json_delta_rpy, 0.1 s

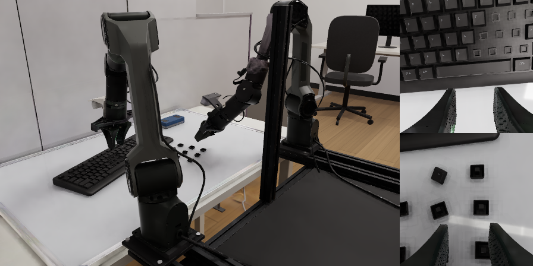R 247 -113 69, 67 20 -72, 19 -98 -10, 30. L 340 158 105, 11 5 -99, 18 -98 -3, 27. Camera -427 667 480, 61 -70 -36, -75 -66 0

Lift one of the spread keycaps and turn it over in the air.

{"right": {"position": {"x": -0.4, "y": -1.0, "z": -2.6}, "rotation": {"roll": -0.7, "pitch": -0.3, "yaw": -0.1}, "grip": 0.31}, "left": {"position": {"x": 4.6, "y": -2.3, "z": -2.8}, "rotation": {"roll": 0.0, "pitch": -0.5, "yaw": 0.7}}}
